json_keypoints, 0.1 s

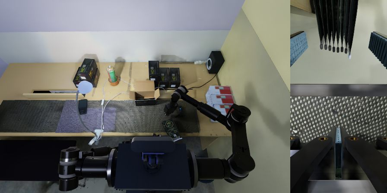R 488 -152 46, 9 4 -99, 43 -91 0, 0. L 279 -145 35, 10 -99 0, 0 0 100, 82. Camera -106 18 1300, 53 2 -85, 1 -100 -2
{"right": {"points": [477.4, -157.3, 165.7, 484.0, -143.0, 46.3, 492.5, -161.1, 46.3]}, "left": {"points": [267.3, -25.2, 34.7, 279.4, -144.5, 86.0, 279.2, -144.7, -16.1]}}

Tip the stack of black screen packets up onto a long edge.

{"right": {"points": [480.7, -161.2, 170.6, 489.6, -145.2, 51.6, 497.8, -163.4, 51.4]}, "left": {"points": [267.4, -30.1, 35.5, 279.9, -149.7, 87.0, 280.2, -149.1, -17.3]}}
